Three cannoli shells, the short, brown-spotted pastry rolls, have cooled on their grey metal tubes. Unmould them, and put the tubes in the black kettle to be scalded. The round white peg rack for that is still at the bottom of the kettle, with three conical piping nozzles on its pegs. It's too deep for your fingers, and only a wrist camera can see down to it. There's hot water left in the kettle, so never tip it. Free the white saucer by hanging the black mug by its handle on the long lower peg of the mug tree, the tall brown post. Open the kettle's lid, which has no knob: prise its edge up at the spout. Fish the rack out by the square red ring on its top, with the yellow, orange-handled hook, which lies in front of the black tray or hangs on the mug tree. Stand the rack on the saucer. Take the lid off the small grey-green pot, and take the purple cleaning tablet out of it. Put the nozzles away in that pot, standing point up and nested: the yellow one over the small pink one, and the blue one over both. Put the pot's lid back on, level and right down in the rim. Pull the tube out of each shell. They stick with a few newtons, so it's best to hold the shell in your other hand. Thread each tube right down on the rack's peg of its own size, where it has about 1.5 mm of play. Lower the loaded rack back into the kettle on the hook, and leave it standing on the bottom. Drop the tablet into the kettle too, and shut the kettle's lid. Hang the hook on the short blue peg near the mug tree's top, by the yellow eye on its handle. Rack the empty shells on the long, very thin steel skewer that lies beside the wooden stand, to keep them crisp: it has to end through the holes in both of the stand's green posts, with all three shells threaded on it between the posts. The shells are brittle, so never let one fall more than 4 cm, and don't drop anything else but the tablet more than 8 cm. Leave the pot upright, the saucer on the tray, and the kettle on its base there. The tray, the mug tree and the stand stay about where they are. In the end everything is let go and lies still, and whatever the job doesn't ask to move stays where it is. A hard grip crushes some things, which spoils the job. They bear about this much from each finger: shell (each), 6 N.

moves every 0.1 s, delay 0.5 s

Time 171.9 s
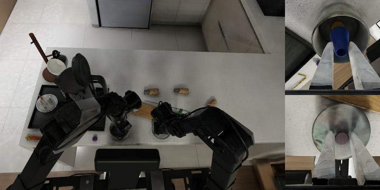C560 R536702323497595531600501505022 L487695320505600504568500427021

L498509500
L498509500
L498509500
L498508500
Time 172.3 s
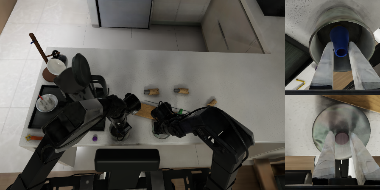C560 R536702323497595531600501505022 L487699320505600504568500427021

L498505500
L499502501
L499501501
L499501501
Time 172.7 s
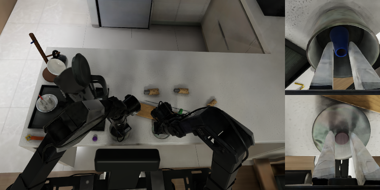C560 R536702323497595531600501505022 L487702320505600504568500426021

hold
hold
hold
hold
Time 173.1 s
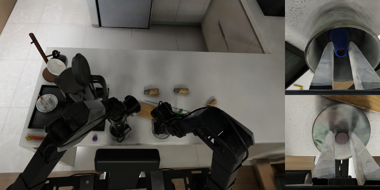C560 R536702323497595531600501505022 L486703320505600503568499427021

L499500500500500500514
L499500499500500500513
L500484499500500500509
L501469498
L503471500
R487489500 L501472501503500497500
R473478500 L494473498503500498500
R463474501 L484473495506500494500
